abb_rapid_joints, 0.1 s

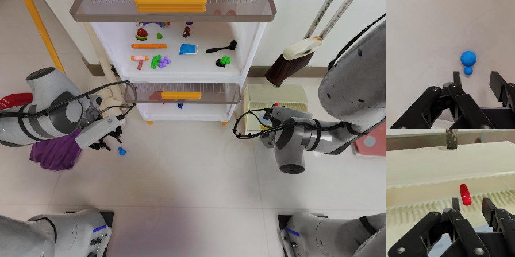R joints 29 25 -15 -154 -153 116 4, 499 -372 37, 90 -22 -37, -23 -97 0, 38. L joints -15 -4 10 -164 -18 149 -32, 307 332 55, -18 -16 -97, -67 74 0, 46. Camera 66 3 711, 43 1 -90, 2 -100 -1
T_ROB_R: MoveAbsJ [29.4,25.1,-14.8,-154.1,-152.6,116.5,4.1], vmax, fine, tool0;
T_ROB_R: g_MoveTo 37.9;
T_ROB_L: MoveAbsJ [-15.0,-4.2,9.8,-163.5,-18.4,148.6,-32.1], vmax, fine, tool0;
T_ROB_L: g_MoveTo 45.9;

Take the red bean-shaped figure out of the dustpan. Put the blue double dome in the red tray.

T_ROB_R: MoveAbsJ [28.9,26.6,-15.2,-152.2,-153.5,117.0,4.5], vmax, fine, tool0;
T_ROB_L: MoveAbsJ [-17.0,-2.4,9.0,-164.5,-21.7,151.2,-31.0], vmax, fine, tool0;
